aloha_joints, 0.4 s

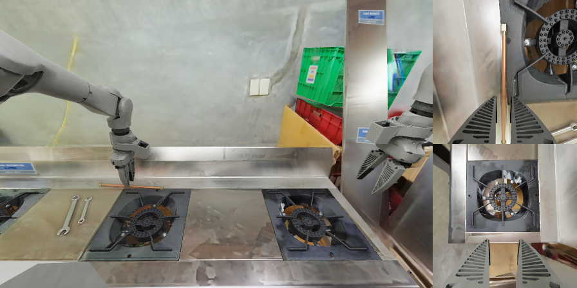R joints 66 -75 -164 -88 22 -1 76, 205 -471 158, 0 14 -99, 100 0 0, 59. L joints -27 34 153 -65 -39 7 -58, 347 401 36, 0 14 -99, -100 7 1, 29. Base. Camera -222 23 553, 86 0 -50, 0 -100 0
[-0.463, 0.586, 2.663, -1.135, -0.681, 0.127, -1.013, 0.24, 1.158, -1.309, -2.857, -1.542, 0.385, -0.015, 1.334, 0.49, 0.000, 0.000, 0.000]

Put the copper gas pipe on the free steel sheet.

[-0.438, 0.581, 2.658, -1.117, -0.681, 0.123, -1.002, 0.25, 1.158, -1.309, -2.857, -1.542, 0.385, -0.015, 1.334, 0.50, 0.000, 0.000, 0.000]
